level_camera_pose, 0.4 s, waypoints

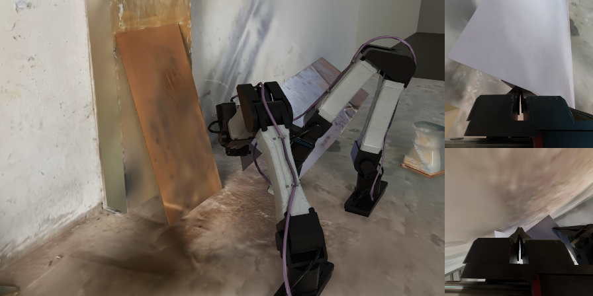R 165 613 1235, -33 85 40, -89 -42 17, 0. L 62 575 1331, 28 40 87, 96 -9 -27, 0. Camera 631, -1 39 92, 100 1 0
R541653559467585540411458517000 L515644583528540587596491473000

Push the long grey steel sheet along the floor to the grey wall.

R544651569476581554411460522000 L507641589519537591598497481000
